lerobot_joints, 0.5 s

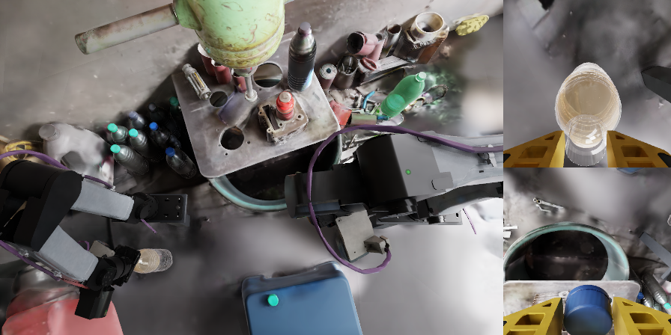R joints 98 86 94 -89 2 -109, -34 -89 250, 1 17 -99, -46 88 14, 29. L joints 167 91 22 -25 12 100, -146 428 -50, 10 19 -98, 92 -38 1, 24. Camera -126 -9 812, 29 10 -95, 2 -100 -9
{"right_j1.pos": 98.3, "right_j2.pos": 85.9, "right_j3.pos": 94.4, "right_j4.pos": -89.2, "right_j5.pos": 1.8, "right_j6.pos": -109.2, "right_grip.pos": 31, "left_j1.pos": 167.1, "left_j2.pos": 90.6, "left_j3.pos": 22.4, "left_j4.pos": -24.8, "left_j5.pos": 12.2, "left_j6.pos": 99.9, "left_grip.pos": 26}

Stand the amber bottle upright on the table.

{"right_j1.pos": 98.3, "right_j2.pos": 85.9, "right_j3.pos": 94.4, "right_j4.pos": -89.2, "right_j5.pos": 1.8, "right_j6.pos": -109.2, "right_grip.pos": 20, "left_j1.pos": 141.2, "left_j2.pos": 62.8, "left_j3.pos": 36.4, "left_j4.pos": -60.6, "left_j5.pos": 6.6, "left_j6.pos": 80.5, "left_grip.pos": 14}
